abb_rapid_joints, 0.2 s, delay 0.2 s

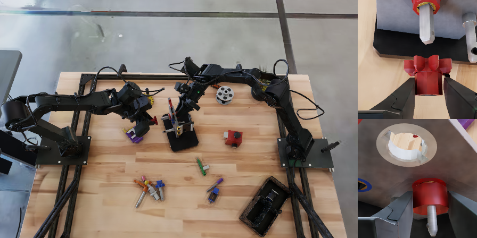R joints -34 133 97 -34 -62 -19, 145 26 87, -64 63 -44, 69 23 -68, 26. L joints 28 80 39 -11 18 -1, 109 134 90, 0 -65 -76, -93 -29 25, 21. Camera -300 14 1030, 41 1 -91, 1 -100 0
T_ROB_R: MoveAbsJ [-34.1,133.0,96.9,-34.2,-62.1,-19.0], vmax, fine, tool0;
T_ROB_R: g_MoveTo 25.7;
T_ROB_L: MoveAbsJ [27.7,80.0,38.8,-11.3,17.6,-0.7], vmax, fine, tool0;
T_ROB_L: g_MoveTo 20.8;

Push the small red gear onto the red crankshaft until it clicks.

T_ROB_R: MoveAbsJ [-33.9,133.2,97.2,-33.8,-62.0,-18.6], vmax, fine, tool0;
T_ROB_R: g_MoveTo 0.0;
T_ROB_L: g_MoveTo 0.0;
